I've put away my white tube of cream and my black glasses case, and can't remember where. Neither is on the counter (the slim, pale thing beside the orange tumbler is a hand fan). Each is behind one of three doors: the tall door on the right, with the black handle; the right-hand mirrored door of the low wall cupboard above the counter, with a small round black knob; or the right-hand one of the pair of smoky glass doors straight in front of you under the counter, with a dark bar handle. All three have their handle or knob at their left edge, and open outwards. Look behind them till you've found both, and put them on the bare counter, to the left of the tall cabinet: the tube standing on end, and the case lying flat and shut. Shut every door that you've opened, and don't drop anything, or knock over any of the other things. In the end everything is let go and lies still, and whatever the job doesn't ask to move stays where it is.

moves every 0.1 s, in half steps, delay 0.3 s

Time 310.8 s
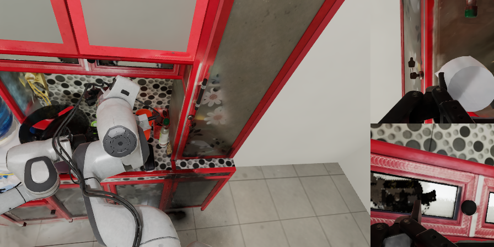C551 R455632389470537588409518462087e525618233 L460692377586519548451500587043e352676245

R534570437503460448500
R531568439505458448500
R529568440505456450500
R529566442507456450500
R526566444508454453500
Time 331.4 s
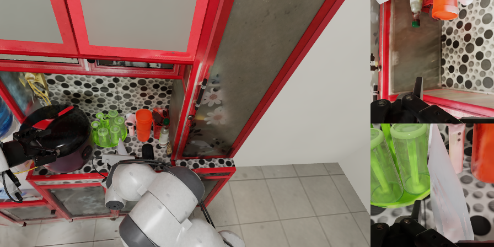C551 R462753394493541591600508504087e508630288 L417672357561537570425500566087e374660194

R507446416
R512436411
R518430410
R528420410
R534414411
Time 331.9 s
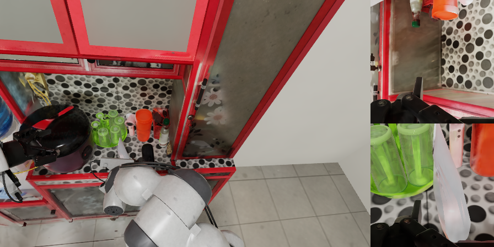C551 R461750386492543590600507505087e512625284 L417672357561537570425500566087e374660194

R535414419
R533418427
R527440450
R521460471
R514478488506504499500
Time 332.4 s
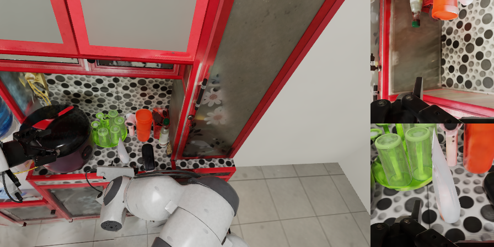C551 R464738371492543590600507505087e525615276 L417672357561537570425500566087e374660194

R509488497506504499500
R502494498
R498496500
hold
hold
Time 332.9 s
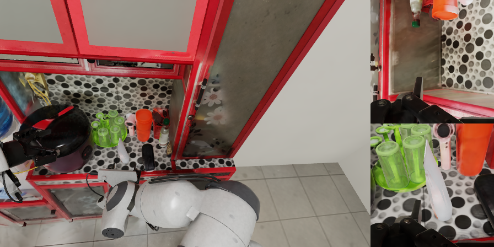C551 R467732366493542591600507505087e534612273 L417672357561537570425500566087e374660194

hold
hold
hold
hold
hold
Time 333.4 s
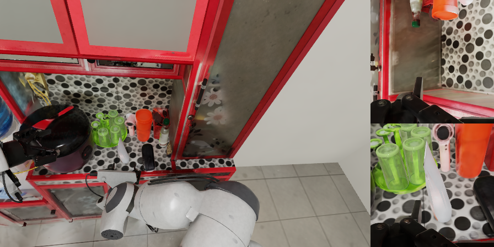C551 R467731365493541591600507504087e533612273 L417672357561537570425500566087e374660194

hold
hold
hold
hold
hold
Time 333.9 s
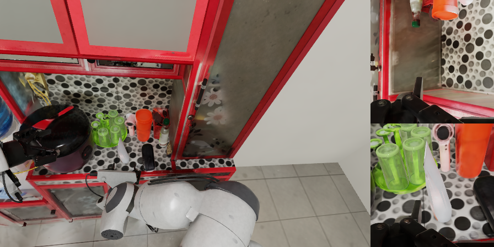C551 R467731365493541591600507504087e533612273 L417672357561537570425500566087e374660194

hold
hold
hold
hold
hold
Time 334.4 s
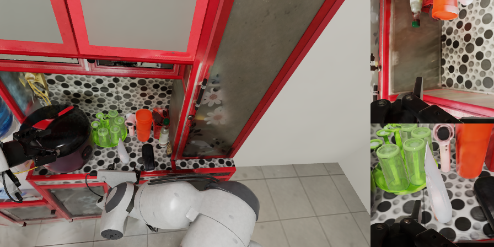C551 R467731365493540591600507504087e533612273 L417672357561537570425500566087e374660194

done
